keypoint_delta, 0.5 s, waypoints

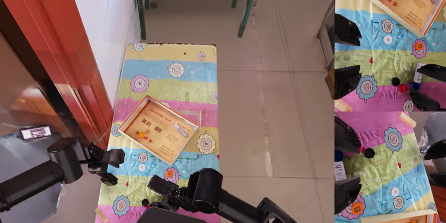R -45 1205 267, -47 85 24, 45 -1 90, 52. L -209 1167 352, 34 94 -2, -6 0 -100, 43. Camera 1267, 0 88 48, 100 0 0

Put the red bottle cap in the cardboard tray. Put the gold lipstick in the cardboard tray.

R484515459503502484498504496 L464512428462499468519500461
